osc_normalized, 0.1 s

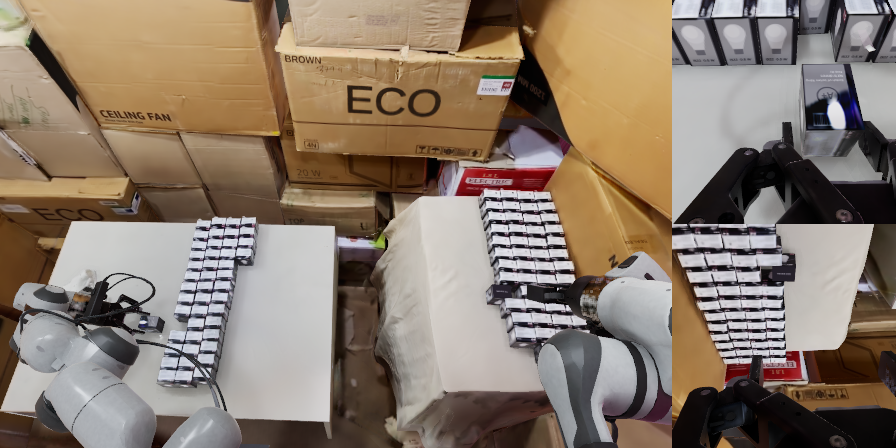R 347 -363 588, 46 0 -89, 0 100 0, 88. L 409 666 20, -3 -81 -59, -100 4 0, 54. Camera 27 41 1381, 49 2 -87, 4 -100 0

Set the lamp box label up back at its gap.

[0.000, 0.000, 0.000, 0.000, 0.000, 0.000, -1.00, -0.002, -0.002, -0.002, 0.000, 0.000, 0.000, 0.28]
